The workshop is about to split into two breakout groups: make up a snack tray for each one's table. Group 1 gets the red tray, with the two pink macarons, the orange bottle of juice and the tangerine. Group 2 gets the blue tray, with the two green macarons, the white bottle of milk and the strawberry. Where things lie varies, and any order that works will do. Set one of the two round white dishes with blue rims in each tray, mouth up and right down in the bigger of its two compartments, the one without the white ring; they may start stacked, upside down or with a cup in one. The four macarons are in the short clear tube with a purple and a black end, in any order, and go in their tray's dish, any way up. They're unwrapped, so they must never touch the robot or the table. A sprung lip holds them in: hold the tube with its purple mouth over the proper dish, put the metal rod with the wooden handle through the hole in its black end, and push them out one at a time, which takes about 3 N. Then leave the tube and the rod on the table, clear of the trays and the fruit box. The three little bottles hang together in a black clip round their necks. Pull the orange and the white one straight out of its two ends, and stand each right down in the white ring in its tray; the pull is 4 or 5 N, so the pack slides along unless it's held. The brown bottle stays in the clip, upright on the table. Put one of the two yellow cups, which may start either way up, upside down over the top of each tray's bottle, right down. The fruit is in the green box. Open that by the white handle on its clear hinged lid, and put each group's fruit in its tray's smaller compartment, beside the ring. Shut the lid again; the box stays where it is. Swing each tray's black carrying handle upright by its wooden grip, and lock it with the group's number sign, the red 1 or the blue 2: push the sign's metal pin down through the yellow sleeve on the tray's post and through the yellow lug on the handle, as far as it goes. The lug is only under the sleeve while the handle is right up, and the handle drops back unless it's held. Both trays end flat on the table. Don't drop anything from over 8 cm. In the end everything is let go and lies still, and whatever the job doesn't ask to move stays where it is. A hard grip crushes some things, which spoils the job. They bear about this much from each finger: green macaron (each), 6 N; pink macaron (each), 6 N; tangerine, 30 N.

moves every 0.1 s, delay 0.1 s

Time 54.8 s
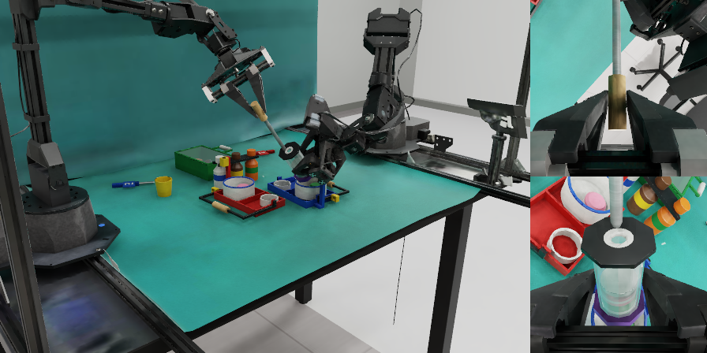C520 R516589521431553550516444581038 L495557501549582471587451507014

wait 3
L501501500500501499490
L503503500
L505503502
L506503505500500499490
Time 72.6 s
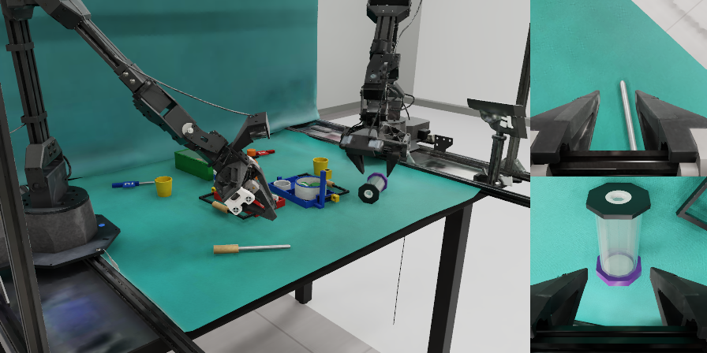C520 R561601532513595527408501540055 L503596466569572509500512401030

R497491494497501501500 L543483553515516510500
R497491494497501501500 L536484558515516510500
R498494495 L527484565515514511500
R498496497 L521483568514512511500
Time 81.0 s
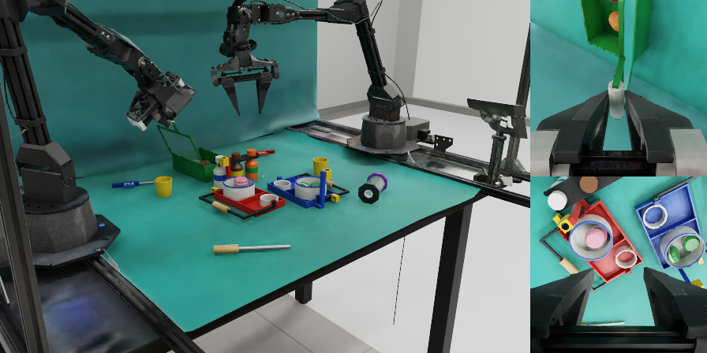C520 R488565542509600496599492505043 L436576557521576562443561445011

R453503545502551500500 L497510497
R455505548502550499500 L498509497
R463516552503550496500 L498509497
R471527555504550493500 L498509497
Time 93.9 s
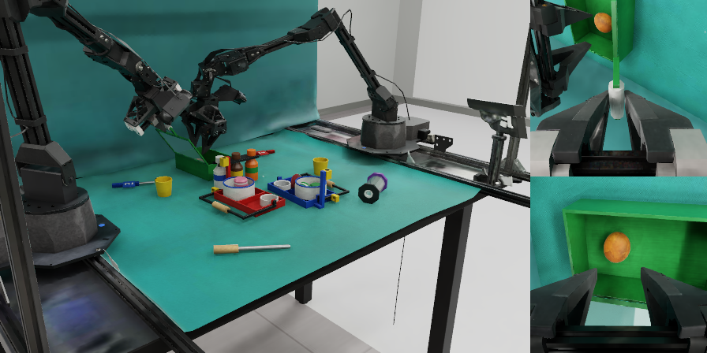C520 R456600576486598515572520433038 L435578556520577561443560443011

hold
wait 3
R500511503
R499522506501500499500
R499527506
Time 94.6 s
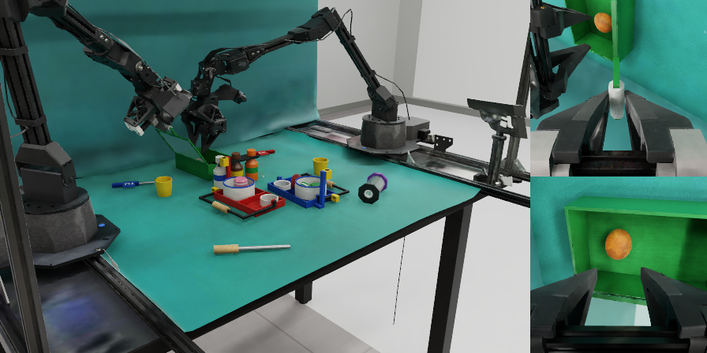C520 R455600576483598514571522433038 L435578556520577561443560443011

R501532508502501497500
R502534506501500496500
R503533505501500496500
R502530505501500497500
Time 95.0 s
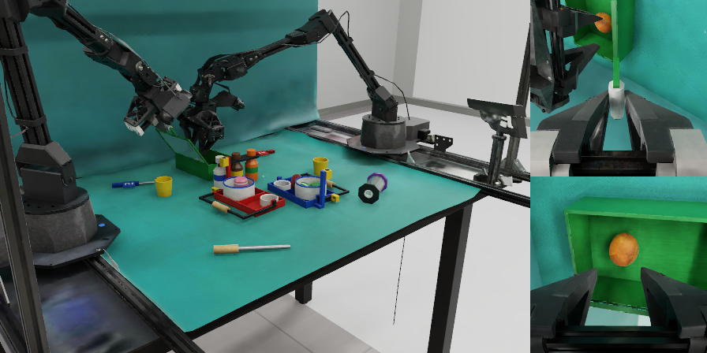C520 R454605577483598514571522433038 L435578556520577561443560443011

R503528504
R504522503501499497500
R505519504502500497500
R506517503502500497500
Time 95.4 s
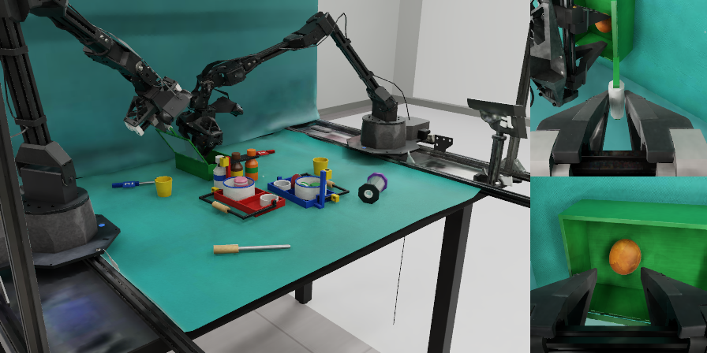C520 R453608578482597514571522433038 L435578556520577561443560443011

R506517503501500496500
R506517503501500496500
R506516502501500497500
R505513502501500497500
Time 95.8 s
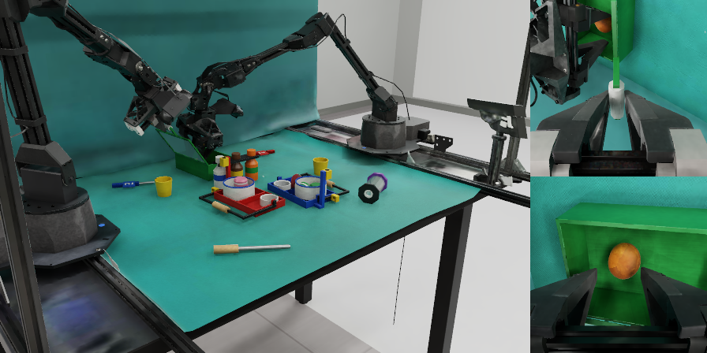C520 R454610578484598514571522433038 L435578556520577561443560443011

R503507502
R502504501
hold
hold
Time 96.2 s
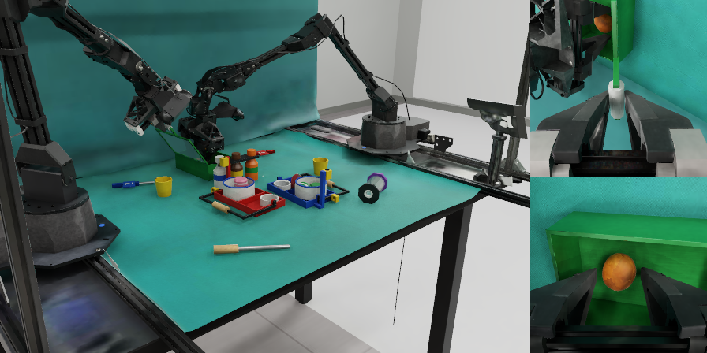C520 R454612578485598515571521433038 L435578556520577561443560443011

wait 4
R500500501500500500494 L500500500500500500504
R499499500500500500494
R500499500500500500487
R500500500500500500487
R499500500500500501487
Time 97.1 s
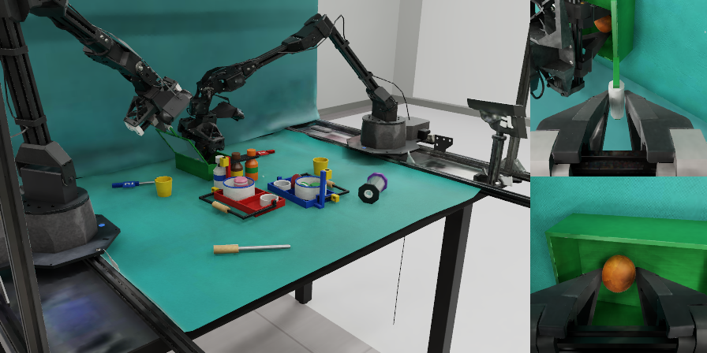C520 R454612578486598515571521433025 L435578556520577561443560443011

R499500499500499501487
R500499499500499500488
R501500500500500500494
R500500501500500500494
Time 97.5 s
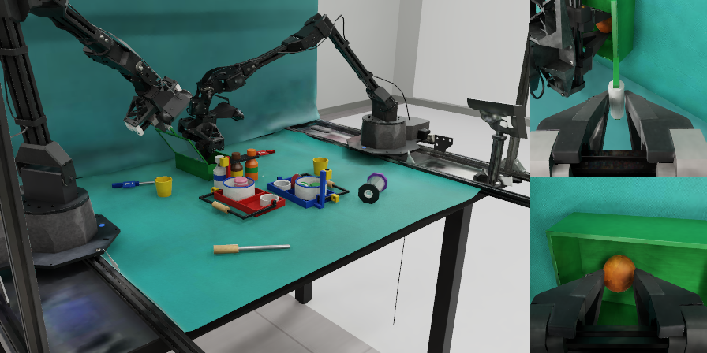C520 R454612578485598515571521433020 L435578556520577561443560443011

R498474497499500503494
R497449494498500505504
R510439489499503501500
R523440485500506497500
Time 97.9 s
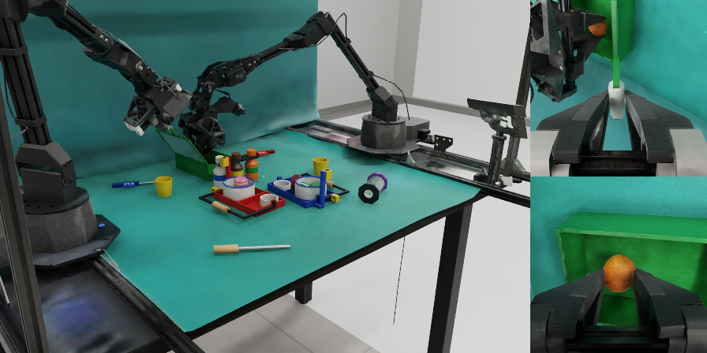C520 R456603579486598515570521432020 L435578556520577561443560443011

R541448479503511491500
R551451475504514487500
R554457467503513484500
R551462462501512484500
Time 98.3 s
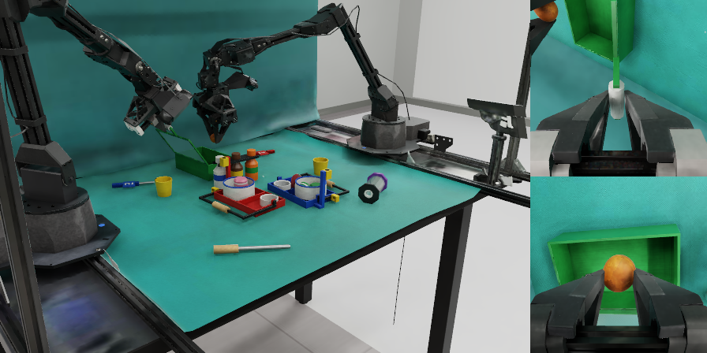C520 R472590572506598521561513422020 L435578556520577561443560443011

R543473447494507484500
R536481435487503484500
R526485426483497489500
R521488423482493492500
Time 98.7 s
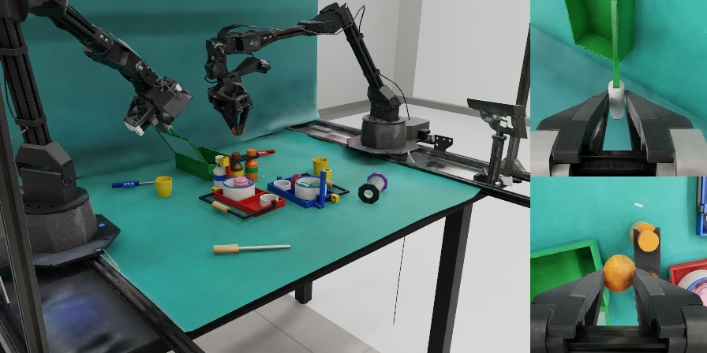C520 R485582552525596510557493418020 L435578556520577561443560443011

R520492423488488499500
R522496425495484504500
R521512428498477510500 L508492513
R521525431498472513500 L516484526500500501500
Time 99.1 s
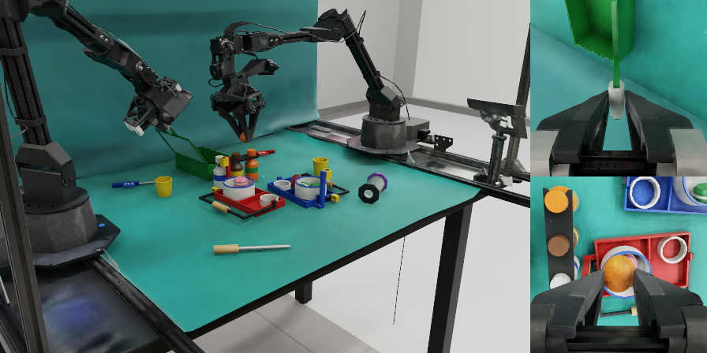C520 R491581531523597505569487429020 L436578556520577561443560443011

R513540442496468514500 L521484530498499503500
R508550451494466513500 L523487527496499505500
R501541466494476510500 L525493526495499506500
R496528477494486508500 L526495526494499506500
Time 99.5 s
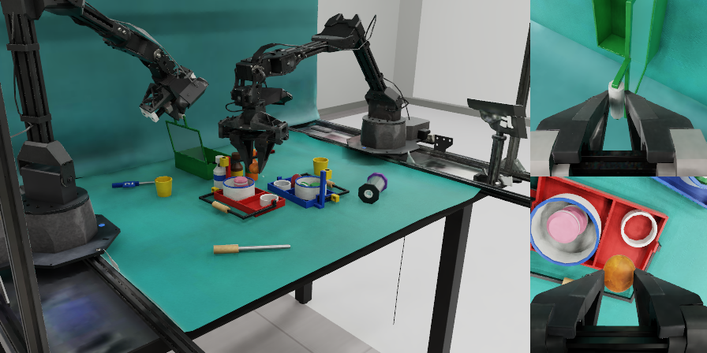C520 R496594512504600504592498461020 L444573566517579559441556442011

R496513488496494504500 L526501526493500506500
R499507495499498502500 L526504526493500506500
R501502498 L526510525493499507500
R502502498 L525514524493499507500
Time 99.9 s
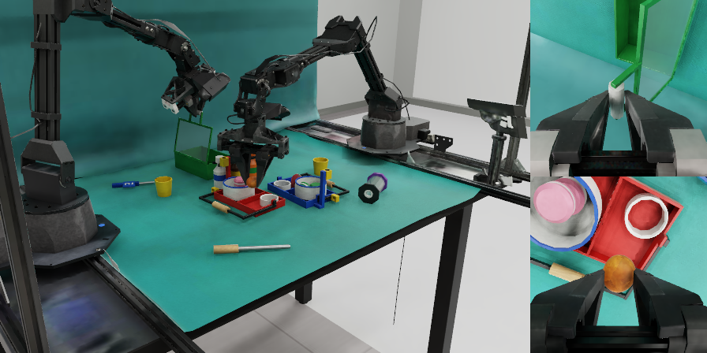C520 R495599508498600500595502469020 L455575577510585551437545437011

R502501497 L523518522494499507500
R502501497 L522521520494499506500
R501501498 L519525518493499506500
R501500498 L518529515493500507500
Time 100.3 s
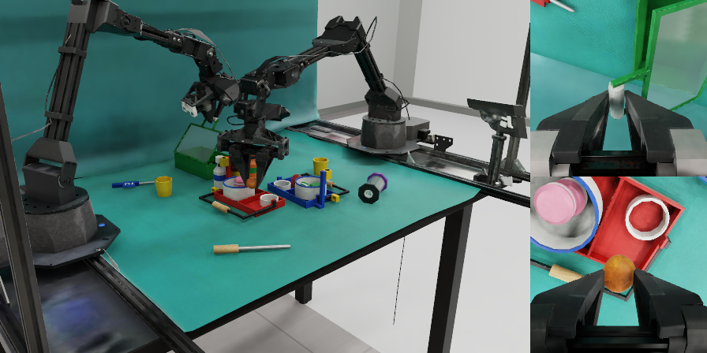C520 R495599508498600501595502469020 L464583586503590544434535434011

R501499498 L515531512493500507500
R501499498 L513531509493500507500
L508529505494500506500
L506526503495500506500
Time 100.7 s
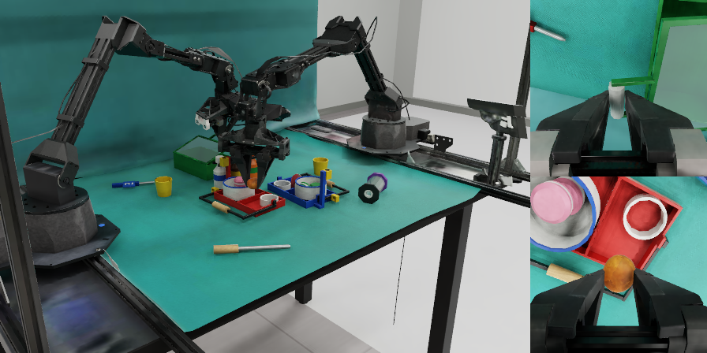C520 R495599508498600501595502469020 L468595589496593537432524431011

L504518501496500505500
L503509499497500504500
L502500499
L502495499
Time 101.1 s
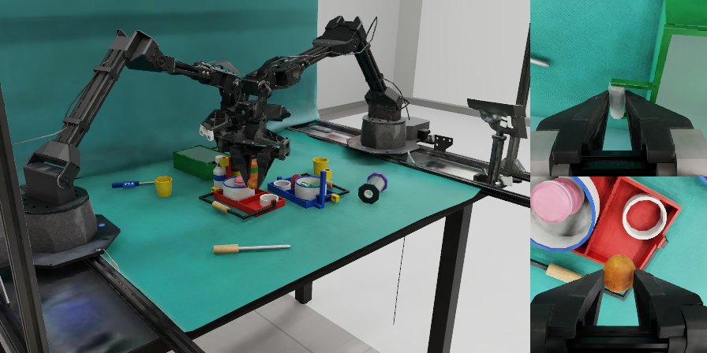C520 R495599508498600501595502469020 L468603590490594531431517429011

L502495498
L501495498
L501495498
L501495498
L501496498
L502495498
L502495499
L502495499
L502496499
L502496499
L502496499
L502496499
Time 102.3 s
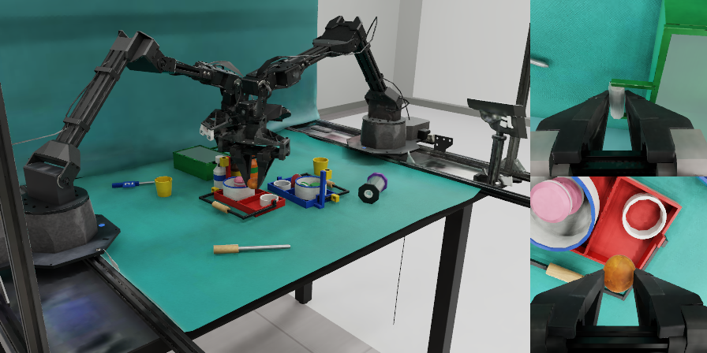C520 R495599508498600501595502469020 L469603590490594531431516429011

L501497500
L500497501
L499497501
L499498501
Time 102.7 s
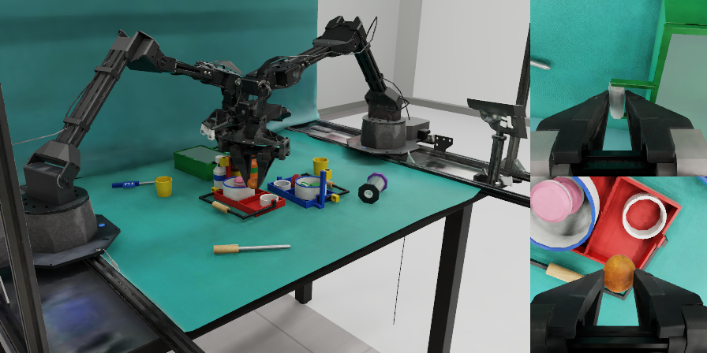C520 R495599508498600501595502469020 L469603589490594531431516430011

hold
hold
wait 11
R501510501500500499500
R501520502501500498500
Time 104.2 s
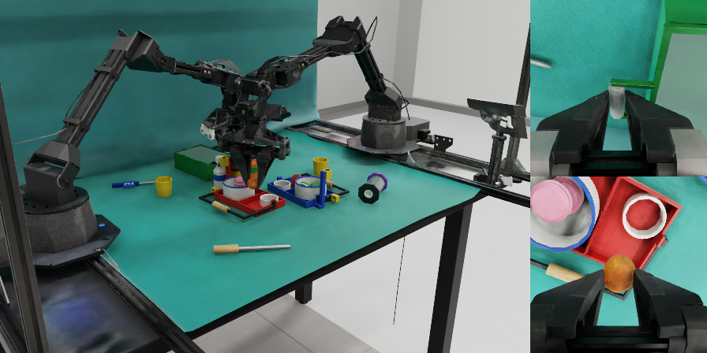C520 R495599508498600500595502469020 L469602589490594531431516430011

R501524502
R502525502
R501520501500500499500
R500516500
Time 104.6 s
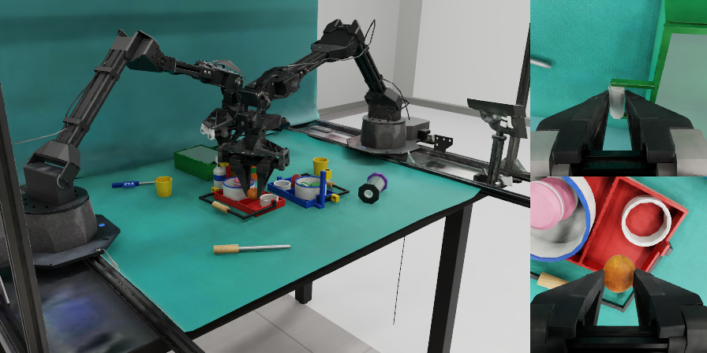C520 R495605507499600500595501469020 L469602589490594531431516430011

R500511501
R501507502
R501504503
R501503503
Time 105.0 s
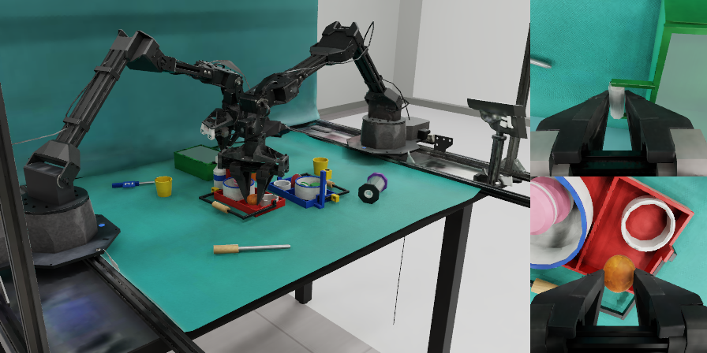C520 R495608507499600500595501469020 L469602589490594531431516430011

R501503503
R501503503
R500502502
R500502502
R500501502
hold
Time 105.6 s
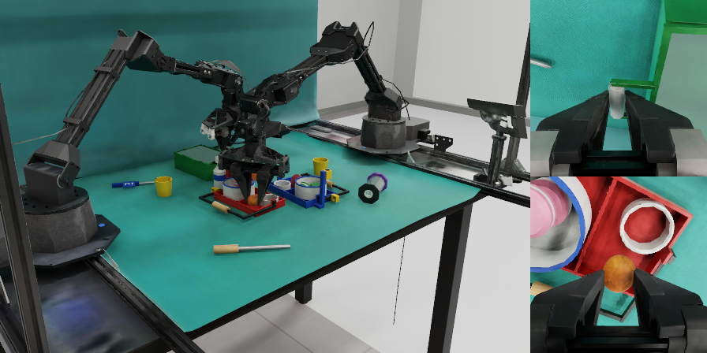C520 R495609507500600500595500469020 L469602589490594531431516430011

hold
hold
R497494498498500502515 L499500500500500500514
R495487496497500503515 L500501500500500500513
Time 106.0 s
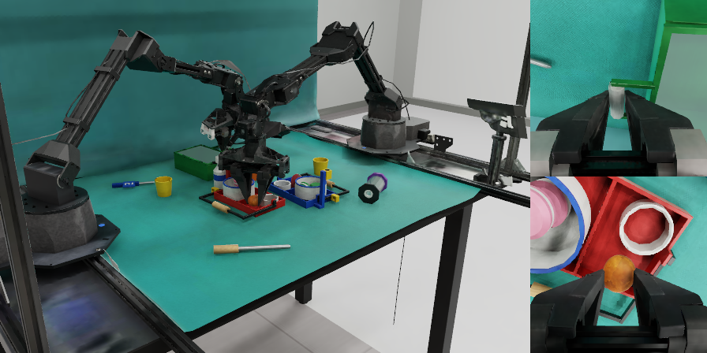C520 R495609507500600500595500469022 L469602589490594531431516430013

R500468501498499503510 L500500500500501500509
R504449506
R504441524506491507500
R504444541514484511500
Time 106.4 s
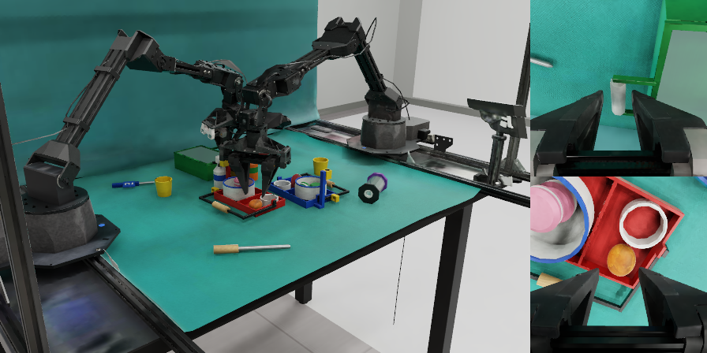C520 R496602509498600501596502471034 L469602590490594532431516430024

R500448553520477516500 L500482494501499499500
R497448554523472519500 L502463488501497498500
R497451554525470519500 L504464483501481493500
R497455555527470518500 L507476479500465487500
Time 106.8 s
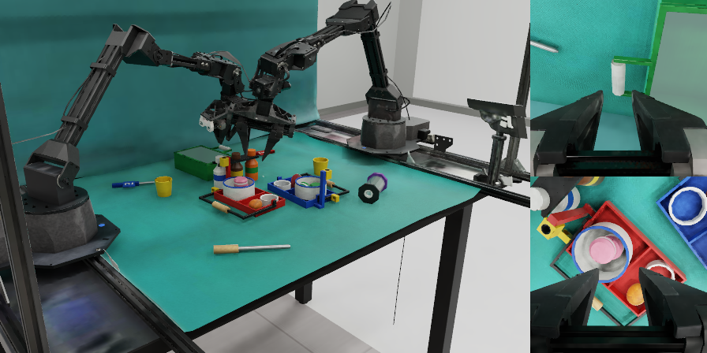C520 R496586529479595522598521502034 L469594588491594533435519427024

R498469553529470516500 L509490478500456484500
R497479550531469515500 L509496479500453484500
R498495542530467514500 L508496481500451484500
R499504535529465513500 L507496482499451484500
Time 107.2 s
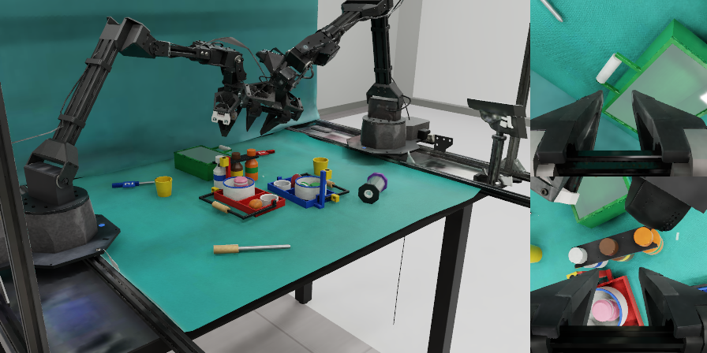C520 R495579550452578540584528547034 L471589581491595530489529405024

R504514525528461510500 L507496481499450485505
R509519518527458507500 L506495481499450486505
R512522503524456504500 L507495481499450486500
R513524492522455502500 L507495481499451487500
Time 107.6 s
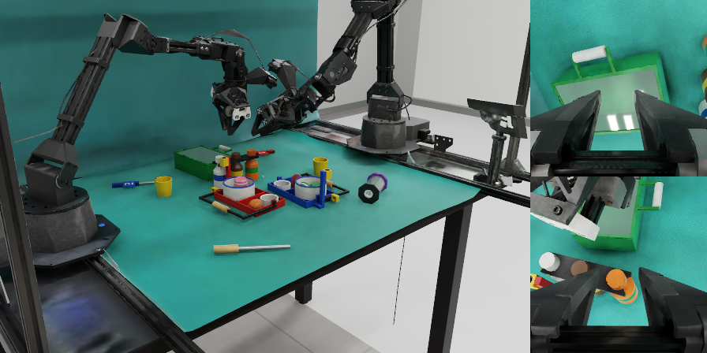C520 R496584561427559534550513585034 L472586574491597524555525420028

R505519489515466501500 L506495481499451488500
R497514491509476501500 L506495480498450488500
R495507495504488501500 L506496480498450489500
R496503500501496501500 L505496481497450490500
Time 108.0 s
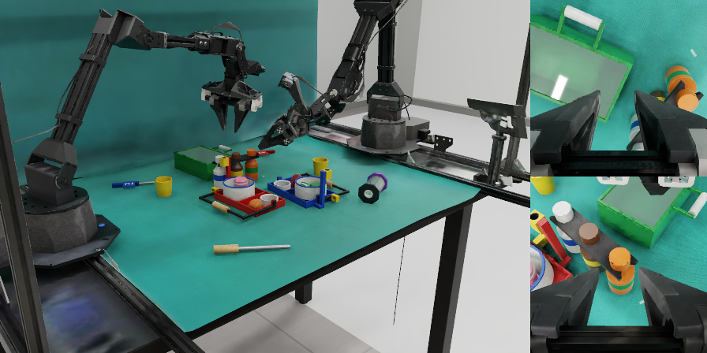C520 R496590559417554512513498599034 L475583567492598517597511480029

R499502500 L505496480497450491505
R500502500 L505496480496450491505
R499502500 L505496480496449492500
R500502500 L505496480496449493500
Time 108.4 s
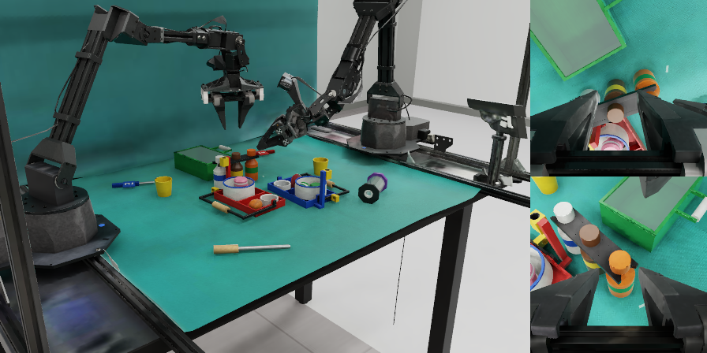C520 R496590559417554512513498599034 L478579561495599510589500545033

R500502500 L504497480496450494500
R500503500 L505497479495450495500
R500503501 L502503476494449497500
L500509474492449499500
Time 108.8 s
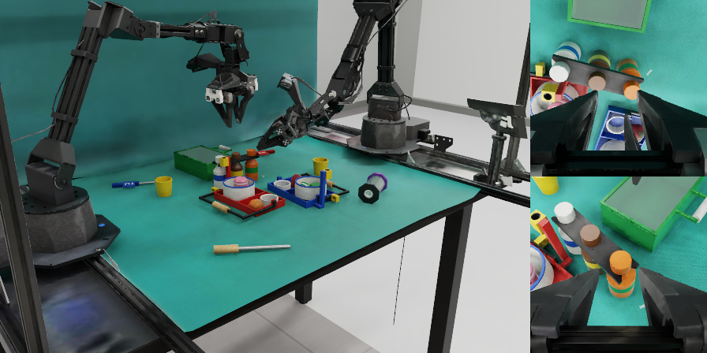C520 R496591559417554512512498599034 L480577557497600504548498587033

L501522477492453500505
L503531481493457500505
L504533490497474499500
L505532497500490499500
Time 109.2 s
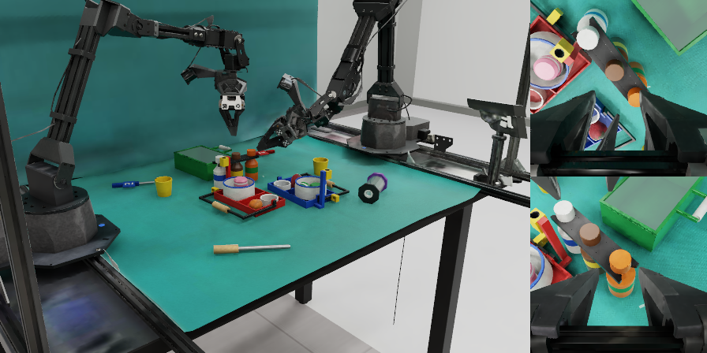C520 R496591559417554512512498599034 L481581551499600497492503600038

L503523499
L501516498
L500513497
L500512497498500502500
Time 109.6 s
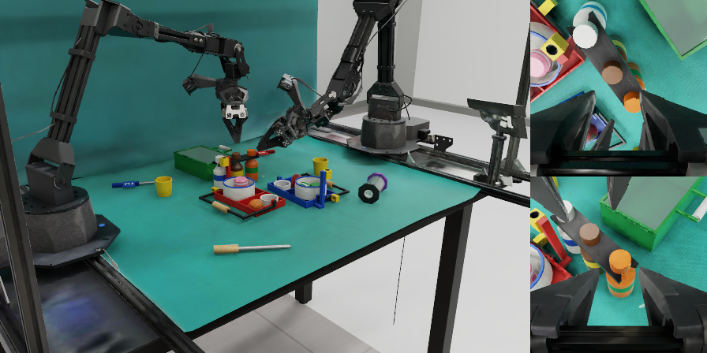C520 R496591559417554512512497599034 L482585552501600499487501599038

L500513496497500502500
L500512496497500502500
L499509497
L499506499
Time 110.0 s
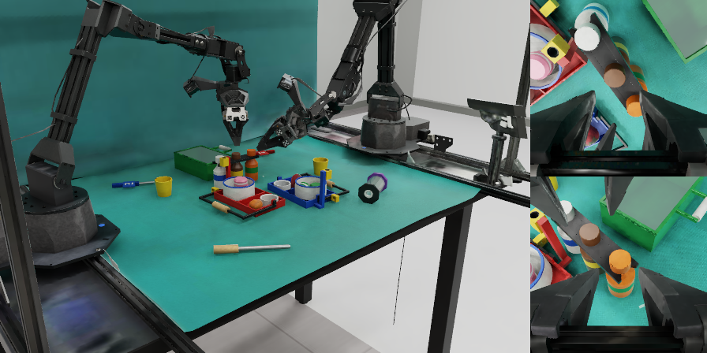C520 R496591559417554512512497599034 L482587551500600498487502599038

L500503499
hold
hold
hold
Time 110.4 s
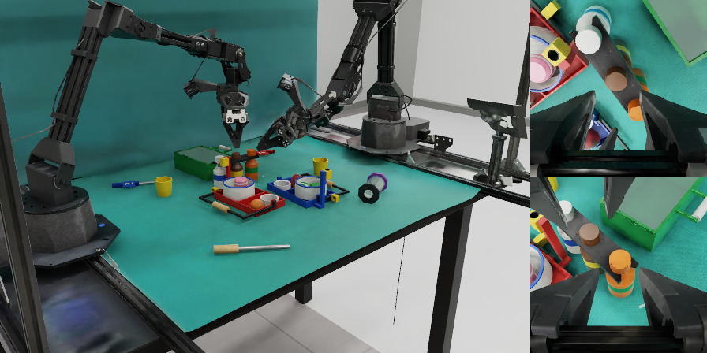C520 R496591559417554512512497599034 L482588551500600497487503599038

R491506498 L498513499499500501500
R481511498 L497526497
R478513501 L499526499
R479509504500500500500 L503520502501500499500
R487504501 L502510502
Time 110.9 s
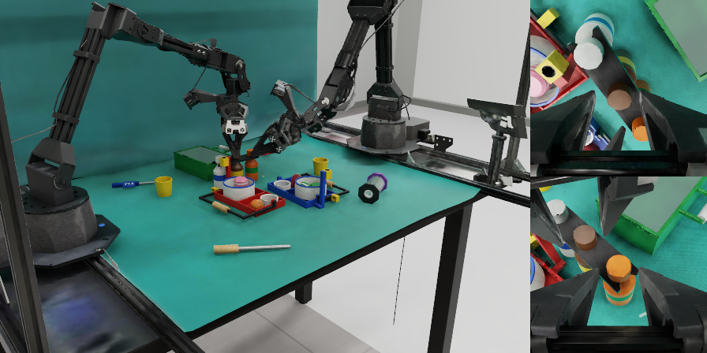C520 R491595560417554513513496599034 L481595550499600496487504599038

R493500498 L501504501
R497500497
R498500497
R498500497
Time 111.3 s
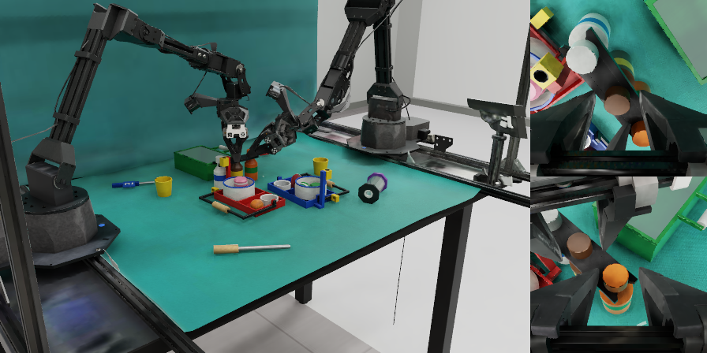C520 R489596561417554513513496599034 L481597551499600497487503599038

R499500498
R499499498
hold
hold
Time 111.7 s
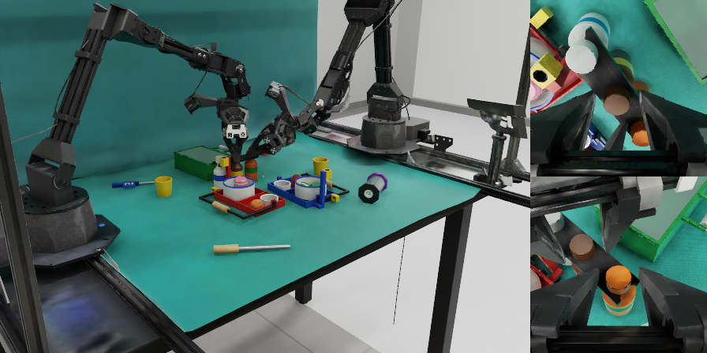C520 R489596560417554513513497599034 L481597551500600497487503599038

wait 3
R500500500500500501477 L500500500500500500474
R500500500500500501477 L501500500500500500474
R500500500500500500487 L500500501500500500486
R501500500500499500492 L500500500500500500491
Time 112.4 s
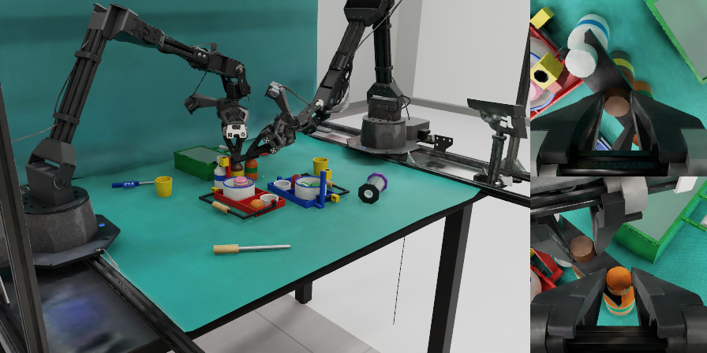C520 R489596560417554513513497599020 L481597551500600497487503599021

R501499500500500500492 L500500501500500500491
R500500500500500500492 L500500501500500500491
R508500507
R516499513501500500490
R520498516
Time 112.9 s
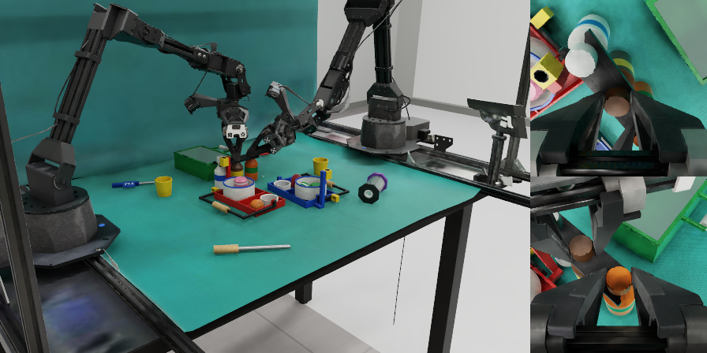C520 R490596561417554512512497599020 L482597551500600497487503599021

R521497517
R517484511496500503490
R513469505493499506490
R514457499491497503490
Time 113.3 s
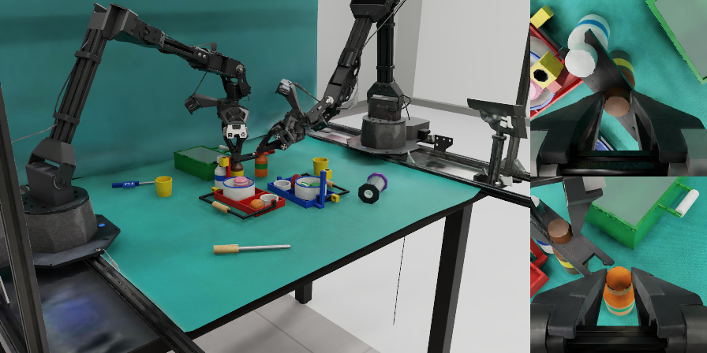C520 R496592566416553511513500599020 L482597551500600497487503599021

R518452498492496499490
R526463480489489493490
R532476464486483489490
R527485442494480494490
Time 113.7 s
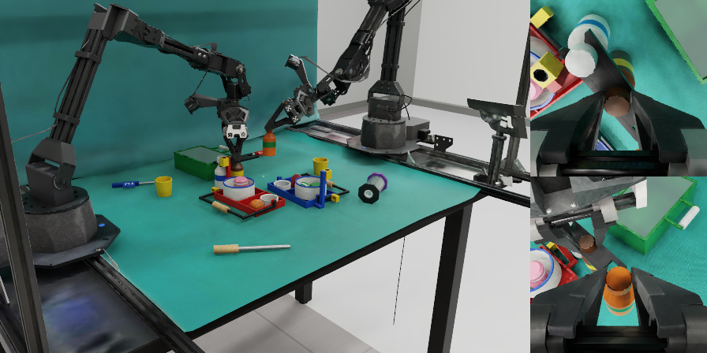C520 R503579560419558495501511599020 L482597551500600496487503599021

R518487429503480501490
R501495423508486505490
R489503426509491506490
R481512437508496505490 L500498503501500500490
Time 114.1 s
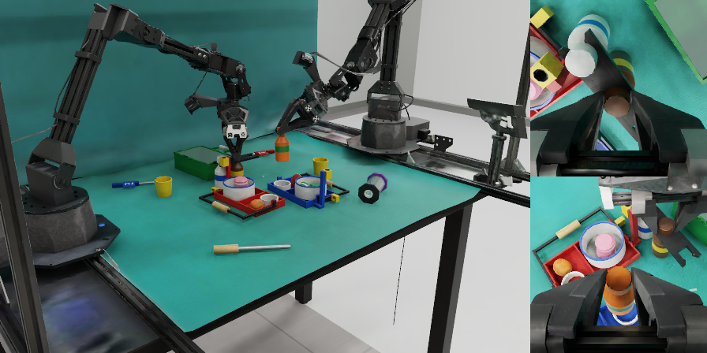C520 R506577539420558483484506599020 L482597551500600496487503599021

R480517443506498504490 L500496506
R485520457505498503490 L498497508
R491520468505498502490 L497498508
R495512481502498502490 L495499507
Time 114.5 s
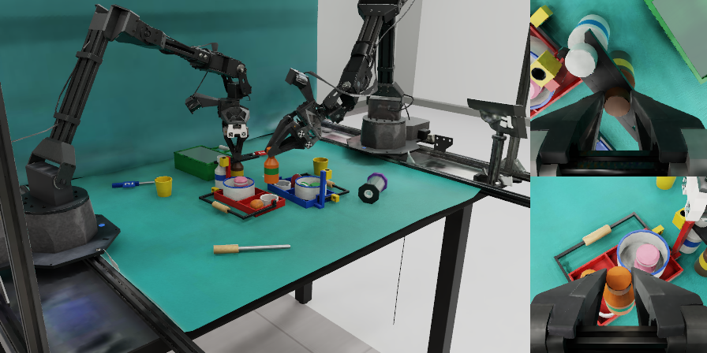C520 R500585522419556486482497598020 L482597551499600496487504599021

R497505488499499502490 L492500507
R498499493498499502490 L492499507
R499496494 L493500505
R499495494 L494500503
